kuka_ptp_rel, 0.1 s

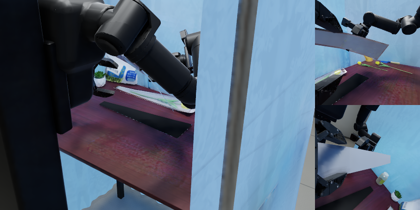R joints -37 -30 32 -100 -26 76 87, 348 -13 237, -45 82 -35, 65 3 -76, 83. L joints 31 20 12 -125 -68 -57 -11, 290 57 209, 51 -84 -18, -8 16 -98, 108. Camera -709 -875 831, 70 53 -47, 60 -80 0

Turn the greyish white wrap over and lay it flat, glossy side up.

R: PTP_REL {A1 1.14, A2 -0.35, A3 -1.80, A4 0.80, A5 -1.36, A6 1.60, A7 0.61}
R: GRIP(72.5)
L: PTP_REL {A1 -1.67, A2 -0.64, A3 -1.10, A4 0.93, A5 -5.85, A6 -0.98, A7 6.34}
